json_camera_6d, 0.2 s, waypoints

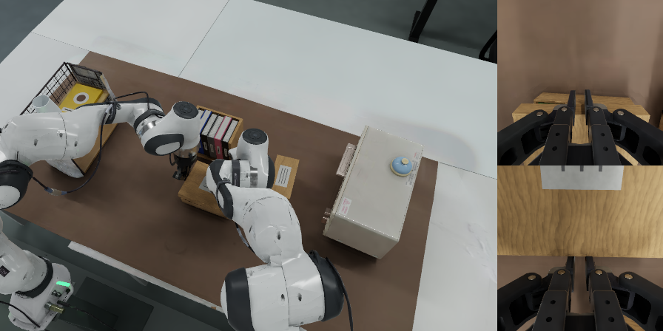R -21 116 1256, -12 58 81, 34 -74 58, 13. L -226 38 1281, -15 56 81, 35 -74 57, 14. Camera 1189, 0 -50 -87
{"right": {"position": [-0.021, 0.116, 1.256], "rotation": [-0.930, -0.350, 0.107, 0.345, -0.739, 0.579], "gripper": 0.013}, "left": {"position": [-0.226, 0.038, 1.281], "rotation": [-0.926, -0.368, 0.088, 0.350, -0.741, 0.573], "gripper": 0.014}}

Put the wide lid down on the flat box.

{"right": {"position": [-0.038, 0.121, 1.241], "rotation": [-0.925, -0.359, 0.123, 0.363, -0.743, 0.562], "gripper": 0.014}, "left": {"position": [-0.238, 0.047, 1.268], "rotation": [-0.923, -0.364, 0.121, 0.364, -0.734, 0.573], "gripper": 0.014}}
